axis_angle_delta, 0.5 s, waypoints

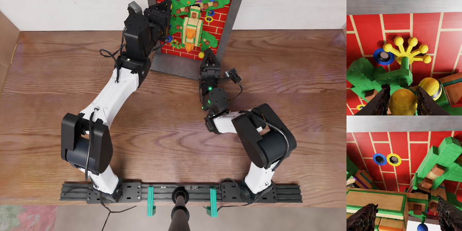R 458 -98 222, 98 2 19, 19 -2 -98, 56. L 546 43 356, 91 -42 -1, -1 -4 100, 23. Camera 0 21 873, 34 1 -94, 0 -100 -1

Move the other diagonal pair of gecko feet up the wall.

right position: 0.3 0.9 -6.7; rotation: -0.30 0.92 0.25 14.4
left position: 0.0 0.0 0.0; rotation: -0.10 -0.05 -0.99 0.2; gripper: 1.2
